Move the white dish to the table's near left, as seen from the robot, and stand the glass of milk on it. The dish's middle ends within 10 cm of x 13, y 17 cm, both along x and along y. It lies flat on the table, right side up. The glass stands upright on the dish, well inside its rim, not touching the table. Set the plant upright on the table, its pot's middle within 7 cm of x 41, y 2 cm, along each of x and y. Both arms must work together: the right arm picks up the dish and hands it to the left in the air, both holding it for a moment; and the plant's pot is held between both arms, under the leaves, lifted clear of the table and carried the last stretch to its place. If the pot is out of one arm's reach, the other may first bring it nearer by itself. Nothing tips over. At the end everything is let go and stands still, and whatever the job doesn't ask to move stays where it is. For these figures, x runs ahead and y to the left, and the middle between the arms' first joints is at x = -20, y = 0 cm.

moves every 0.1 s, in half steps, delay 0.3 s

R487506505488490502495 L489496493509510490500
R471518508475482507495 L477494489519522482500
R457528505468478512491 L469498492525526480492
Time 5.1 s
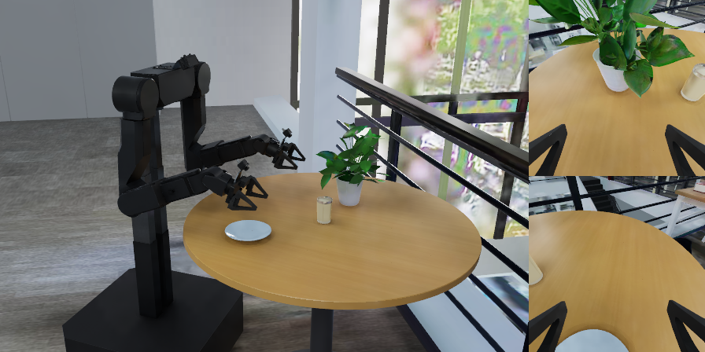C520 R497663634588536468466501406099e383676663 L535666739587538467464501407099e430676792

R454530508467478514494 L468492495526526478492
R459522511466478512491 L467488486524528478491
R460518512467476510494 L467486486524528478500
R457522511467476510491 L467488491524526478492
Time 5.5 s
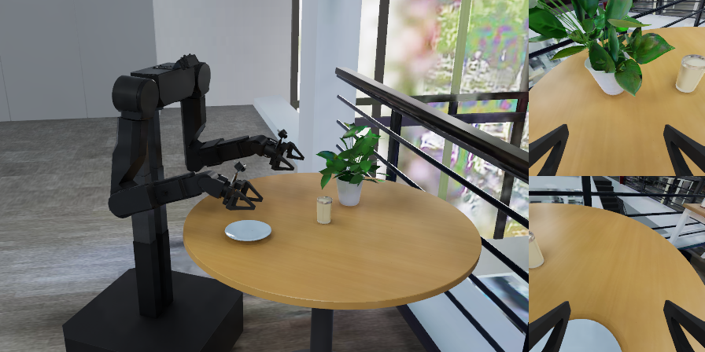C520 R493666635590534474477486404090e376674657 L532666737586532460453516413093e430674798

R457524511467476510494 L466490489523528477495
R459522515468476512491 L465490487523528477493
R459520515468476512494 L466492489524528478500
R459518515469476509491 L465488485522528479493
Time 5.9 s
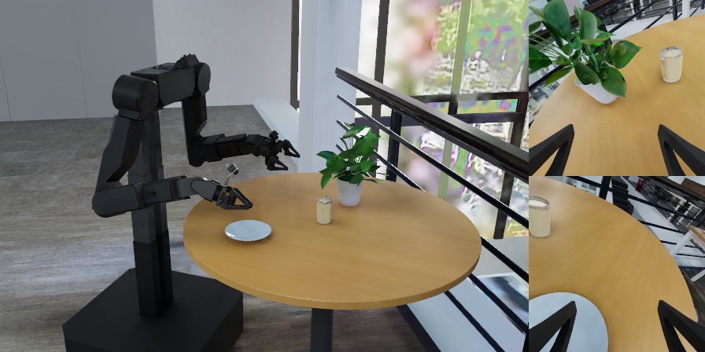C520 R487669637592533481494463407078e367669648 L527663734582526449443537427083e431670809

R457522516469476509495 L465488487524528478495
R457524516468476512491 L465490487524528478492
R457522518468476512494 L465490487522528479495
R459518517469474509491 L465486485522528477493
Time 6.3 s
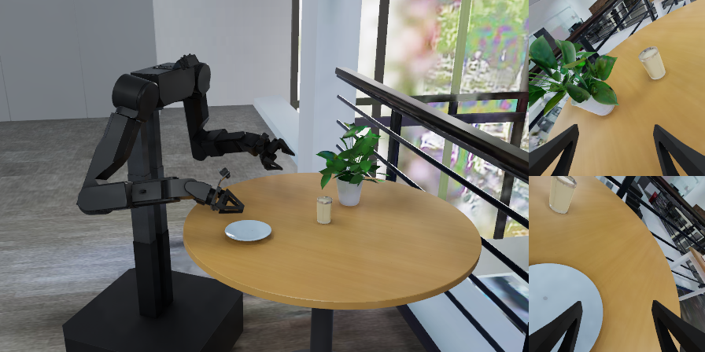C520 R481672639593535488510444418067e359662639 L521662731575523438438557446074e435665818

R457520518470474511494 L465486485523528477500
R457522516468476512491 L467484484522528477493
R459520517469476509494 L470480483522528477496
R459520521472474510491 L469482484523528477493
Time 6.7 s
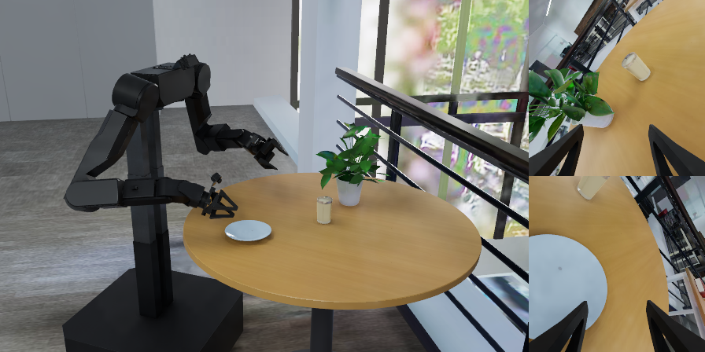C520 R475676641592538495526428436055e354655632 L515661728566524429439573468064e439660825

R456522520470474511494 L469480484523528475495
R457520518470474511491 L467482484522528477492
R456522520472474510494 L467484484522530477495
R458520519470474511491 L467482486522530477493
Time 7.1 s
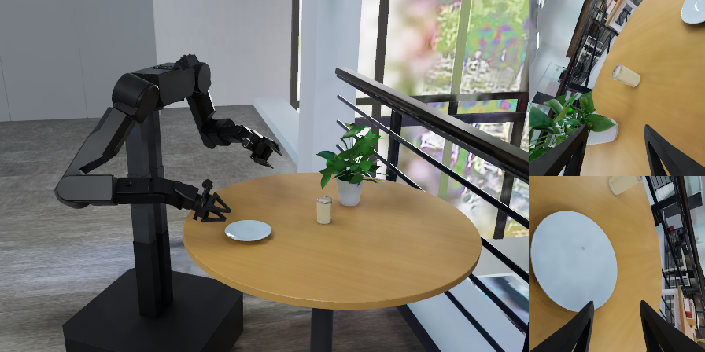C520 R468679643590543500539418458043e350648625 L510659725556526422448585491055e446654830

R456520520472476510494 L468484488522528477500
R470510517483484506500 L478486491514518484500
R471512515486486507494 L478488491510516488496
R473510514483484506494 L478490493512516487495
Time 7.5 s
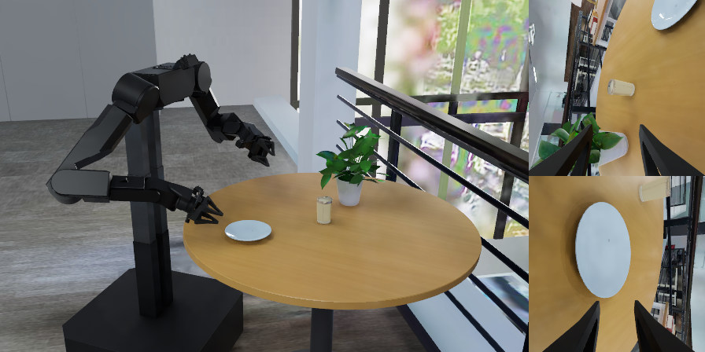C520 R462683645587549504548414484032e349641619 L504658722545531417461591513045e454648833

R471512513484484508500 L481488494512516487500
R475510513489488506500 L485488495509512488500
R483504511495492504500 L483492495509512490500
R486504509 L481494494511514490500
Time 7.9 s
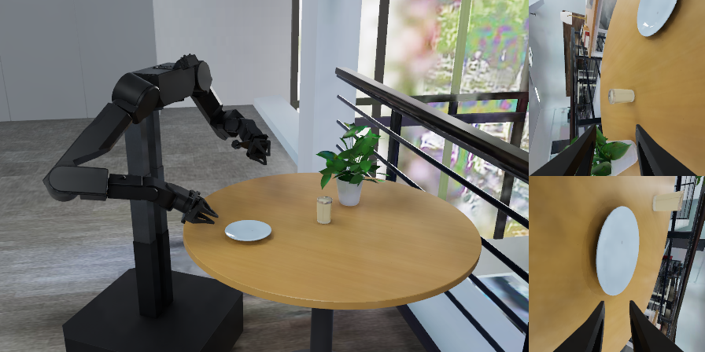C520 R458685646585552505552415499024e349637616 L501657721539535415471593525039e459645834

R489502506 L483490495512516487500
R490502508 L483488493510516488500
R489502506 L487490498507510491500
R489502506 L491494499502504495500
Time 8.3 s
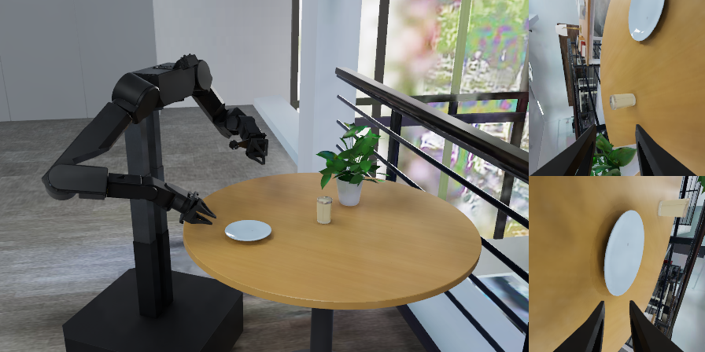C520 R457685647584553506553415504024e349635614 L498656719535538414479592533039e463643834

R491502505 L492498503
R497500503 L494500502
L495500504
L495500504
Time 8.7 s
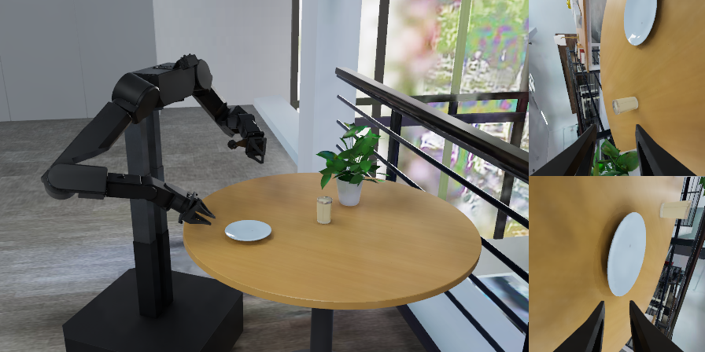C520 R456686648584554507554416505024e349635614 L497655718532540414485592537039e465642834

L495500504
hold
hold
hold
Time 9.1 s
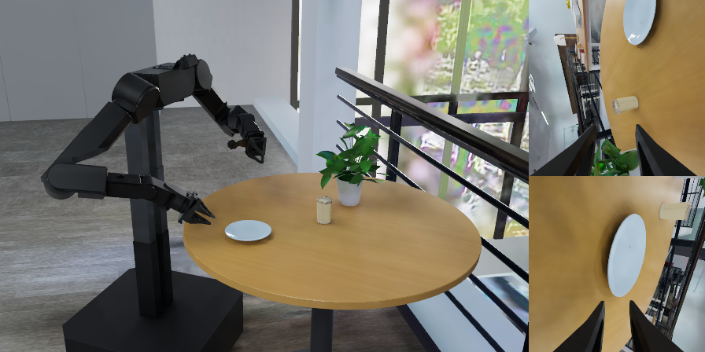C520 R456686648584554507554416505024e349635614 L497655719532540414486592537039e465641834

hold
R507518502
R516534503
R523550500
R533552492
R536542493
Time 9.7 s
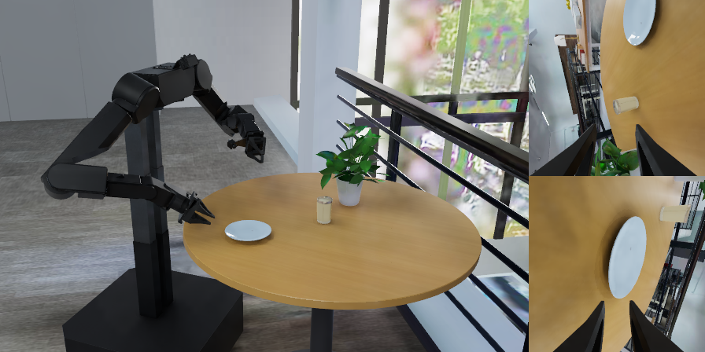C520 R455687649583555509554416506024e350635614 L497655719532540414486592538039e465641834

R538534493
R540520494
R540514494
R534510494
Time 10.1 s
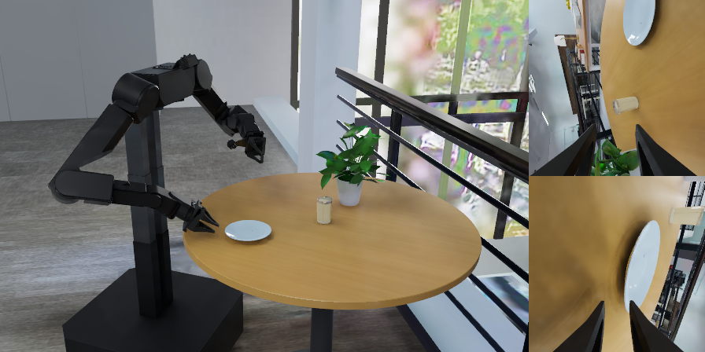C520 R459695650583555509555416506024e353641617 L497655719532540414486592538039e465641834

R530508495
R526506495
R526506497
R528504496
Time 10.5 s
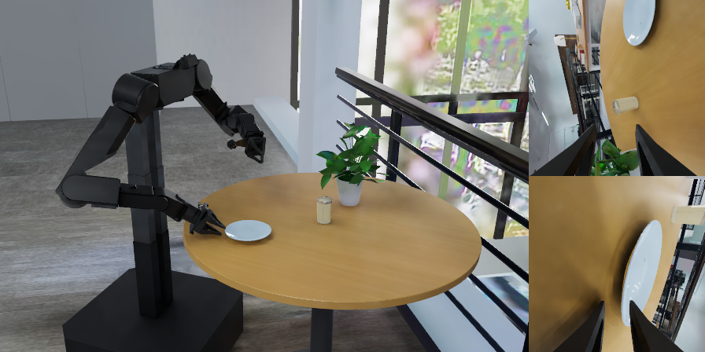C520 R465696650583555508555416506024e357645618 L497655719532540414486592538039e465641834

R524504496
R521504494
R520504497
R518504498501504497476
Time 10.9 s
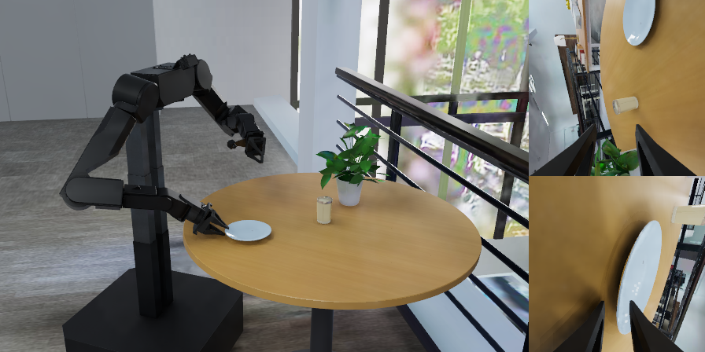C520 R467697650583555508554416506024e359647618 L497655719532540414486592538039e465641834

R516504496501504497476
R511506494500502500490
R509508495
R509508495
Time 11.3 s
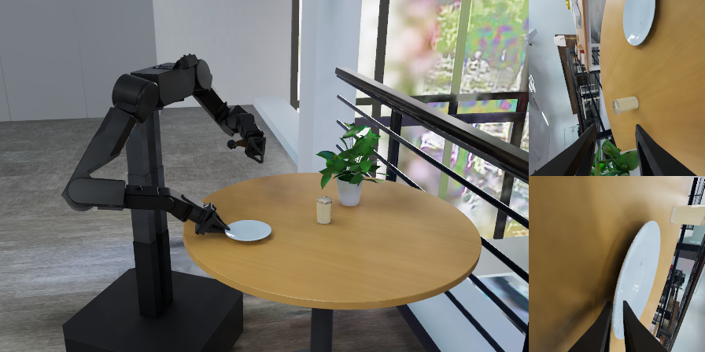C520 R469696651584554508554416505007e360648619 L497655719532540414486592538039e465641834

R506508494
R504508494
R502508495
R501508496
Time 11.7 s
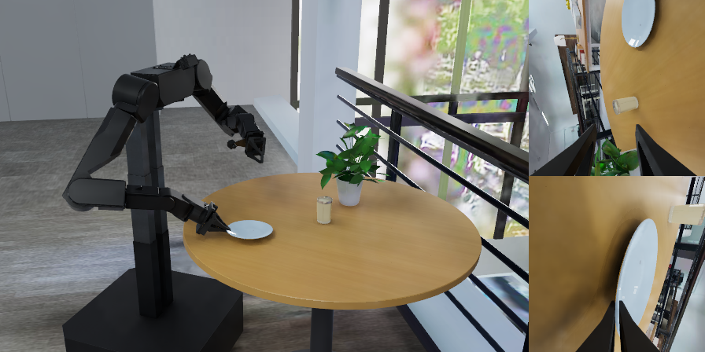C520 R470696651584554508553416505004e361648619 L497655719532540414486592538039e465641834

R499508496
R497508497
R497506497
R497506499
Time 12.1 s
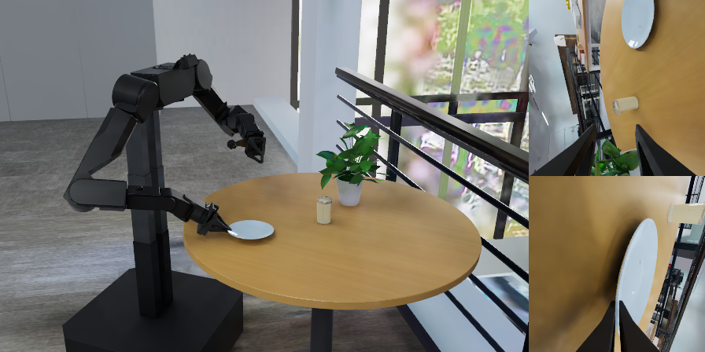C520 R471696650584553508553415505004e361649619 L497655719532540414486592538039e465641834

R497506499
R497504499
R497504499
R498504501
hold
R498504501
hold
R498464501502500495497
R500426500502500489497
R511394513501496480497
R519376529502490476497
R536380559504482477500
R551376577504474477500
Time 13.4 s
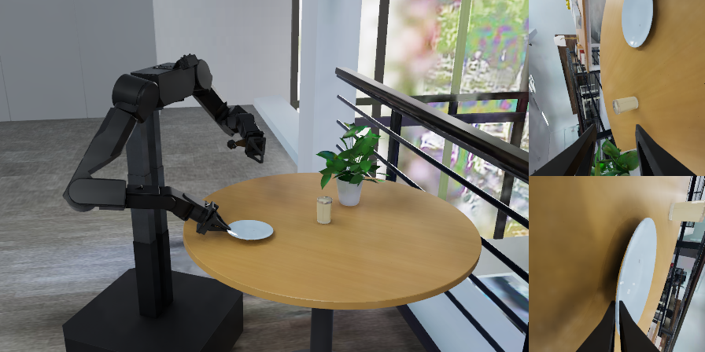C520 R470694650584554508554416504003e361648618 L497655719532540414486592538039e465641834

R563380579504474475500
R559390581504474475498
R548408585508474480498
R547410583508476480498
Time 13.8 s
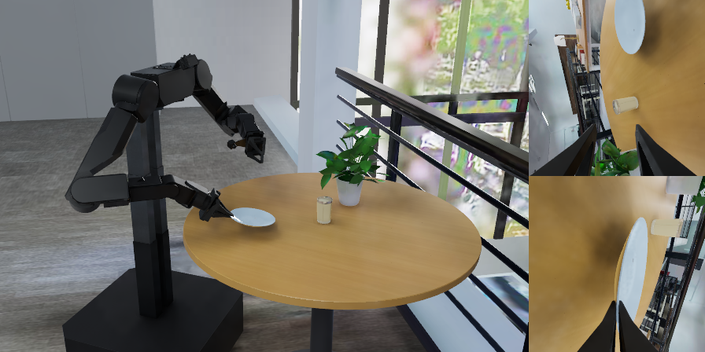C520 R474683656584552515551415510002e365647616 L497655719532540414486592538039e465641834

R548406578506476481498
R544406575506476481498
R529416557508482480498
R522426549506486481498
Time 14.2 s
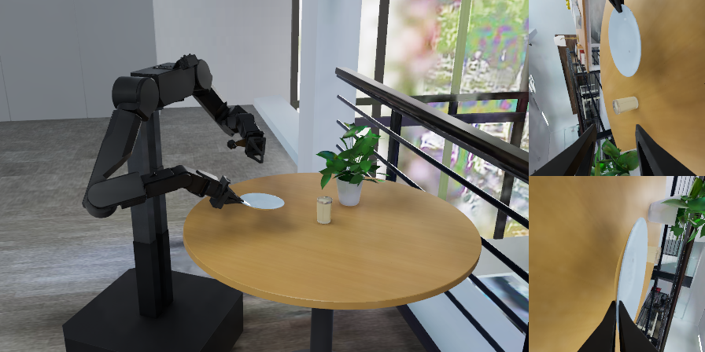C520 R482676668582550528548414516002e377651615 L497655719532540414486592538039e465641834

R517434547505486485498
R523428551507486483498
R521428541507488483498
R515436535505490483498
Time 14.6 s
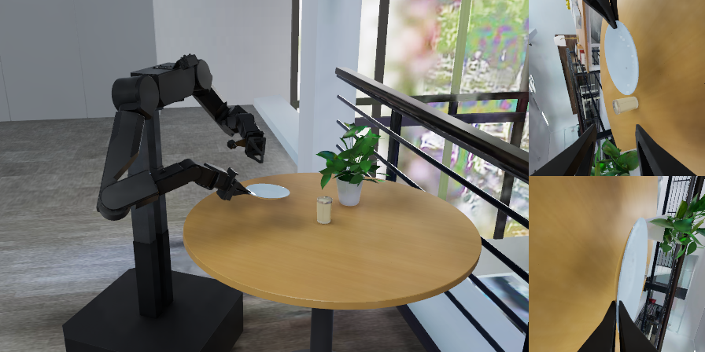C520 R487671676580549536545413519002e386653616 L497655719532540414486592538039e465641834

R512440532505490485498
R510442533505490485498
R511442530507492485498
R510442528505492485498
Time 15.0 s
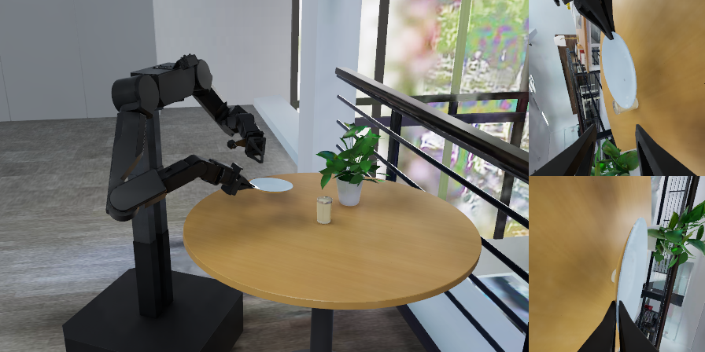C520 R490668681578548540543412521002e392654616 L497655719532540414486592538039e465641834

R510444528505492485498
R508446523505494485498
R504450518505496485498
R503454514506496487498
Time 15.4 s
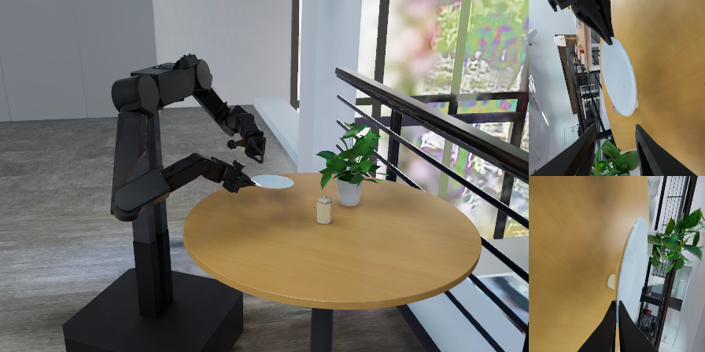C520 R491666683577547542542412522002e395654617 L497655719532540414486592538039e465641834

R503454514506496487498
R503454514504496488498
R503454514504496488498
R500460513504496488498
R500472511504498492498
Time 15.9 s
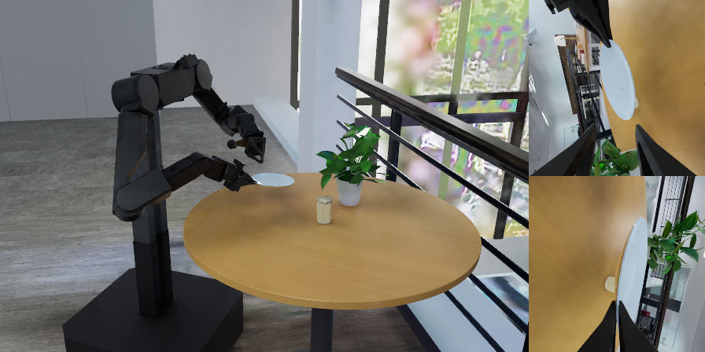C520 R492665684577546544541411522002e396654617 L497655719532540414486592538039e465641834

R499488503
R500492500
R502492499
R502496499
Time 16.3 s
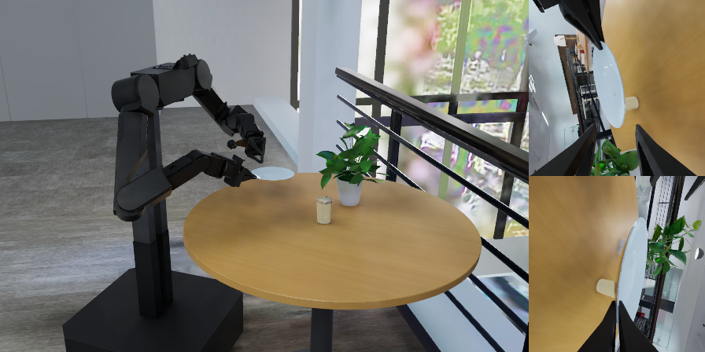C520 R491661686578542546537409521002e397654617 L497655719532540414486592538039e465641834

hold
hold
L508510482
L514518469
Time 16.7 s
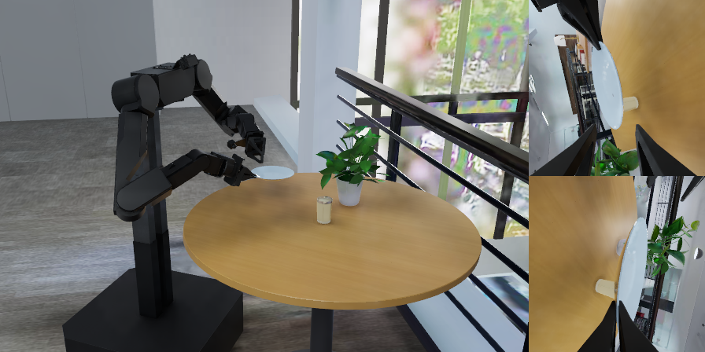C520 R491660686579541546536409521002e397654617 L497655719532540414486592538039e466641834

L518518462
L521516463
L515512477
L514510480
L515510477
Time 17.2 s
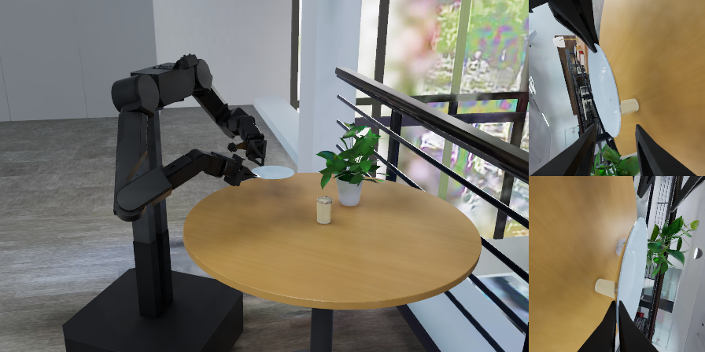C520 R492660686579541546536409521002e397654617 L497657715532540414487592538039e467643831

L514508474
L513508476
L513508476
L513508478
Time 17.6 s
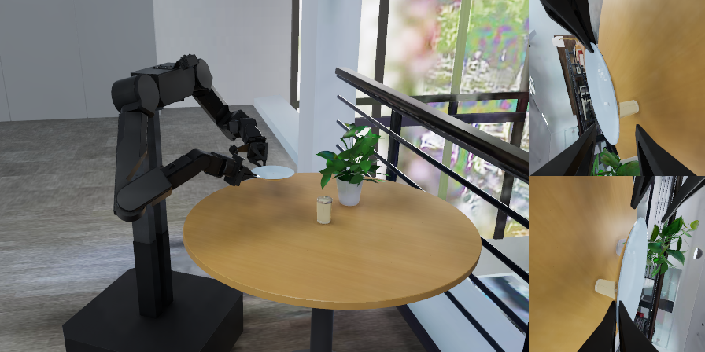C520 R492660686579541546536409521002e397654617 L499659713532540414487591538039e468645828

L512506481
L512506485
L510504486498500501462
L508502487498500501462
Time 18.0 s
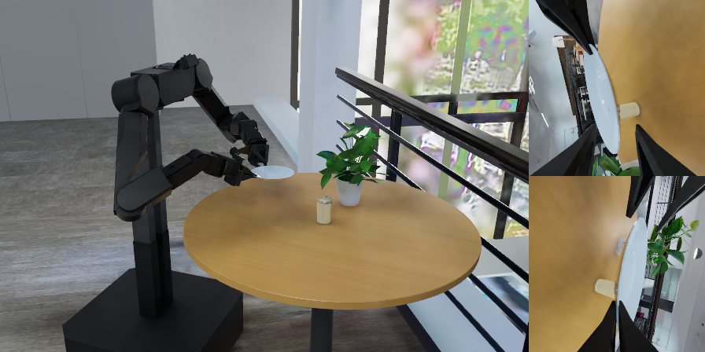C520 R492660686579541546536409520002e397654617 L500660710532540414487591538039e469647826

L509502488500498500476
L509500488
L506500487
L507500489
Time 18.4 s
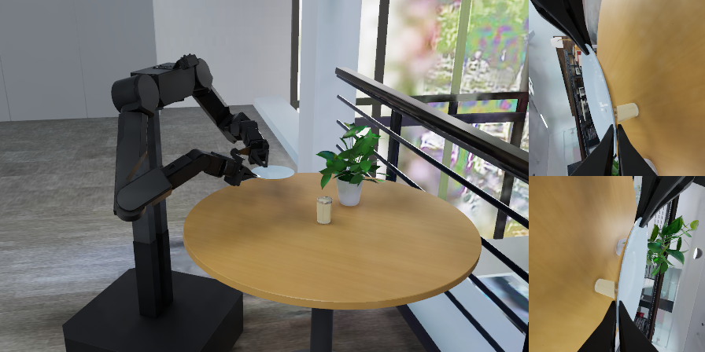C520 R492660686579541546536409520002e397654617 L500660710531541414487591539004e470647825

L503500490
R497502503 L502502495
R497502503 L501502496
R498502505
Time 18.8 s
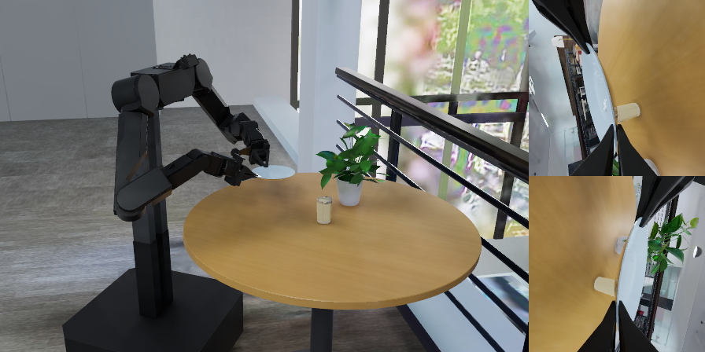C520 R492660685579541545536409520002e397654617 L501660709532540414487591538004e470648824

R498500505
R496500506
R496500506
R496500506
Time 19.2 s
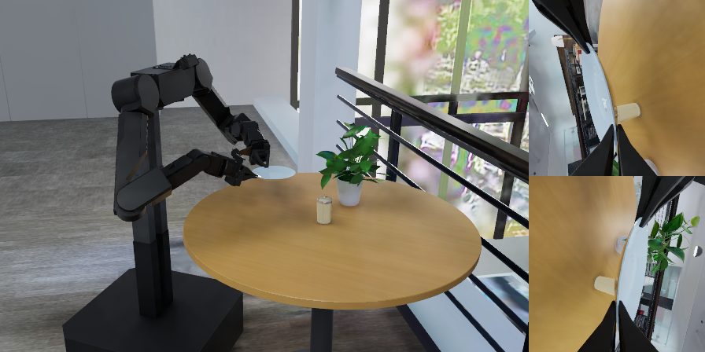C520 R492660685580541544536409520002e397654617 L501660709532540414487591538004e470648824

R496500506
R496500506
R496500506
R498500505
R498500505
R496500506
R498500505
R498500505
R498500505
R498500505
R498500505
R497500503
R497500503500498500533
R497500503500498500533
R499500498500502500525
R506502487498504501506 L501494504
R505506490 L503494503
R505504490 L501494504
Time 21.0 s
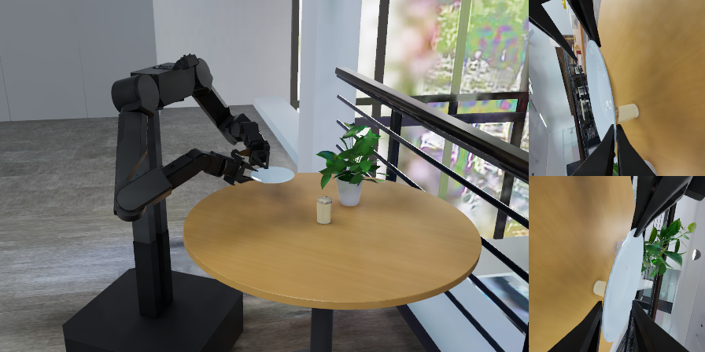C520 R491659687578540547535409520031e397654617 L501661708532541415486591539003e470648823

R505504490 L501496504
R481492477
R457480464503504501500
R456480467
R468492476504506501506 L490516525503500501498
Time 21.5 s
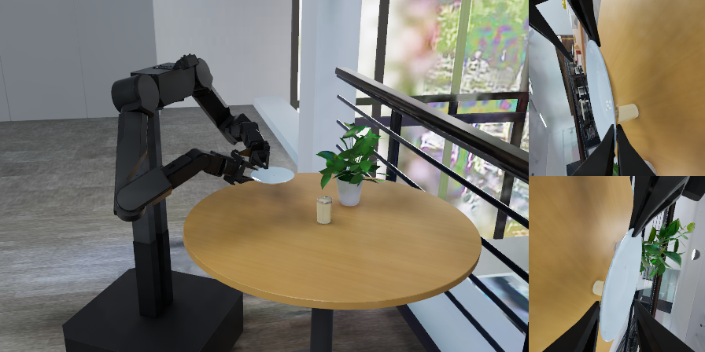C520 R491659687578540547535408520034e396654617 L501661708532541415486591539003e470648823

R481500482512508504506 L481530547503498503498
R481504477515512505500 L476548568510498503498
R486508473517514505506 L477546570510498503498
R489510474517516505506 L478536563507498502498
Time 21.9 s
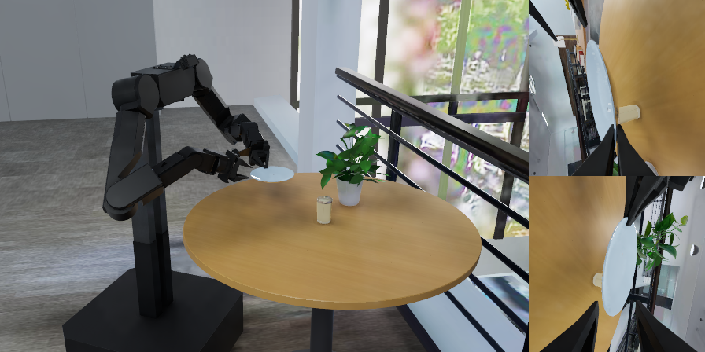C520 R486655681580538546535408515037e390651614 L500662709532540414486592538003e469648825

R494516470517516507500 L480534563506498500498
R497518474520516508506 L477540566507500502498
R502524470520518508505 L480544567510498503498
R504524475522518507500 L485550569511496502498
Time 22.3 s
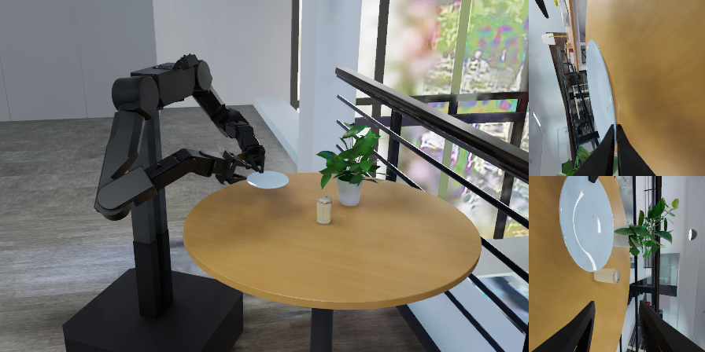C520 R485653677584533543536407501043e383652616 L495671722532545416484590541003e462642836

R502524476522518509506 L487558564511496502498
R502524471522520509506 L488564562510496503498
R503522473520518508500 L490560555510496503498
R502524471525518510506 L495572540510498503498
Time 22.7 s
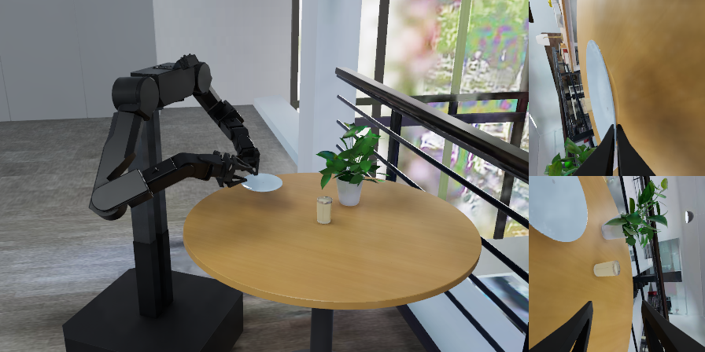C520 R486654673588529539537409484048e378655619 L490677732532547418483588544003e456635843

R503524467529522511506 L501580521
R505526460531526508508 L502568512
R504528464531526510506 L495550504502498506498
R503530463532526512509 L495522498499500503514
